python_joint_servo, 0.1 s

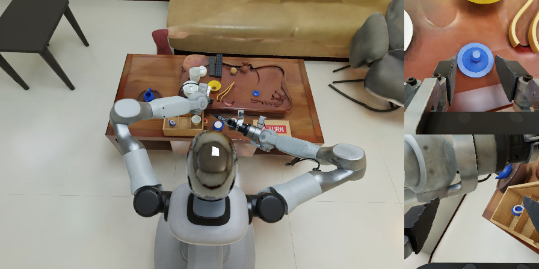R joints -130 -27 72 115 140 6 -38, 467 -21 209, 41 91 4, 48 -18 -86, 85. L joints 132 66 -91 -89 -139 15 -42, 667 15 73, 62 -17 -76, -26 -97 0, 40. Camera -157 22 1176, 47 1 -88, 4 -100 1
right.servo_j([-2.265, -0.475, 1.251, 2.002, 2.442, 0.104, -0.658])
right.gripper.move(0.085)
left.servo_j([2.309, 1.158, -1.593, -1.554, -2.426, 0.260, -0.736])
left.gripper.move(0.040)

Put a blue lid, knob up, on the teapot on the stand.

left.servo_j([2.321, 1.168, -1.591, -1.534, -2.422, 0.260, -0.727])
